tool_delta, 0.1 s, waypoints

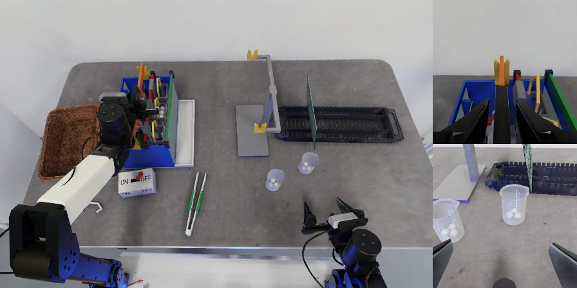R 286 767 220, -14 36 92, 99 7 12, 92. L -260 637 508, -2 26 97, 100 0 2, 24. Camera 870, -2 88 48, 100 2 0

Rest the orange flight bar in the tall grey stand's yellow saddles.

L495499504500498500499
